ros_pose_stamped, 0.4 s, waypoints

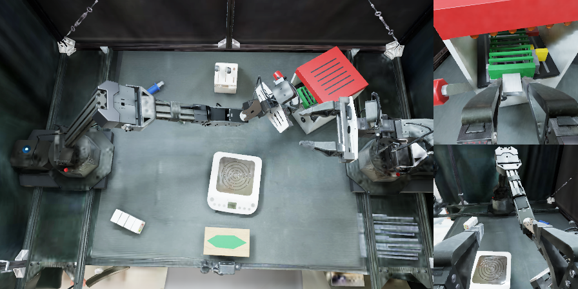R 6 -165 312, 3 100 2, 100 -3 -1, 63. L 166 -202 123, 42 -82 -38, -89 -45 -2, 24. Camera -250 27 990, 30 1 -95, 2 -100 0
right_pose: {position: {x: 0.0057, y: -0.1653, z: 0.3122}, orientation: {x: -0.505, y: -0.486, z: -0.509, w: 0.500}}
right_gripper: {position: 0.0626}
left_pose: {position: {x: 0.1655, y: -0.2022, z: 0.1226}, orientation: {x: 0.704, y: -0.442, z: 0.477, w: 0.286}}
left_gripper: {position: 0.0241}

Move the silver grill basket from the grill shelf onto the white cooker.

right_pose: {position: {x: 0.0057, y: -0.1652, z: 0.3122}, orientation: {x: -0.504, y: -0.486, z: -0.509, w: 0.500}}
left_pose: {position: {x: 0.0799, y: -0.0661, z: 0.1337}, orientation: {x: 0.688, y: -0.471, z: 0.466, w: 0.297}}
left_gripper: {position: 0.0000}
